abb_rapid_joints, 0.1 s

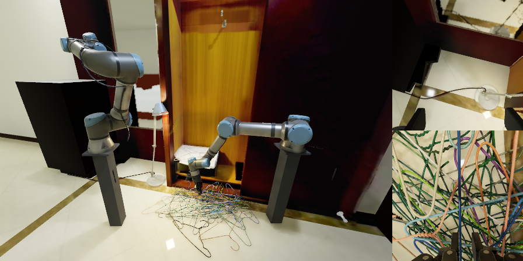R joints -208 6 57 -132 277 -4, 139 -30 152, -26 -24 -94, 88 -46 -13, 18. L joints -45 -55 -109 -85 71 41, 380 710 1082, 49 0 -87, 1 -100 0, 88. Camera -946 46 1149, 93 -3 -35, -3 -100 1
T_ROB_R: MoveAbsJ [-208.5,5.7,57.2,-132.0,277.3,-3.7], vmax, fine, tool0;
T_ROB_R: g_MoveTo 17.5;
T_ROB_L: MoveAbsJ [-44.7,-54.8,-109.3,-84.8,71.3,41.0], vmax, fine, tool0;
T_ROB_L: g_MoveTo 87.6;

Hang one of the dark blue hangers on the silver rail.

T_ROB_R: MoveAbsJ [-208.3,9.4,54.6,-132.9,277.7,-3.7], vmax, fine, tool0;
